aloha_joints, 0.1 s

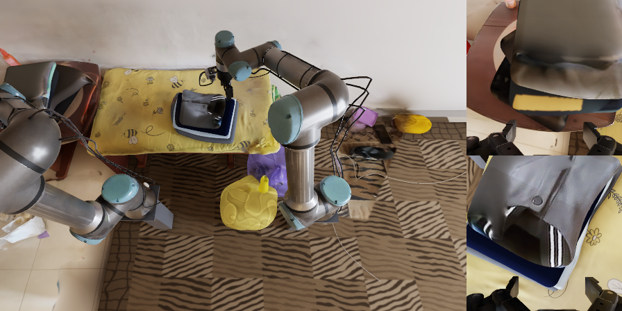R joints 118 -64 87 -113 -90 99, 515 19 203, 1 1 -100, 95 31 1, 88. L joints 146 -87 108 -129 -107 -137, 266 896 306, 40 8 -91, 19 -98 0, 87. Camera -277 -23 1168, 42 0 -91, 1 -100 0
[2.551, -1.521, 1.893, -2.252, -1.860, -2.399, 1.00, 2.053, -1.116, 1.510, -1.970, -1.569, 1.734, 1.00]

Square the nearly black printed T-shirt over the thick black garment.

[2.551, -1.494, 1.935, -2.319, -1.860, -2.401, 1.00, 2.053, -1.116, 1.510, -1.970, -1.569, 1.734, 1.00]
